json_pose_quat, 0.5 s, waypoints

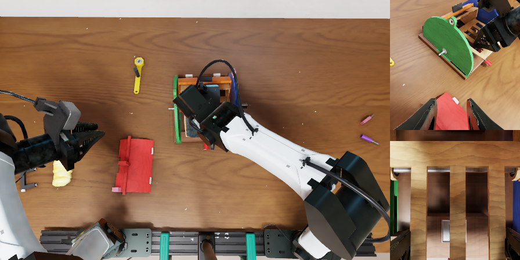R 326 2 90, 43 1 -90, 5 -100 1, 71. L 244 256 234, 51 -68 -53, -69 -69 21, 25. Camera 63 34 786, 32 0 -95, 1 -100 0
{"right": {"position": [0.326, 0.002, 0.090], "rotation": [0.001, -0.975, -0.025, -0.221], "gripper": 0.071}, "left": {"position": [0.244, 0.256, 0.234], "rotation": [0.270, 0.827, -0.290, 0.400], "gripper": 0.025}}

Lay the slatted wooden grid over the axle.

{"right": {"position": [0.351, 0.005, 0.086], "rotation": [0.009, -0.975, -0.022, -0.222], "gripper": 0.060}, "left": {"rotation": [0.270, 0.826, -0.290, 0.401]}}
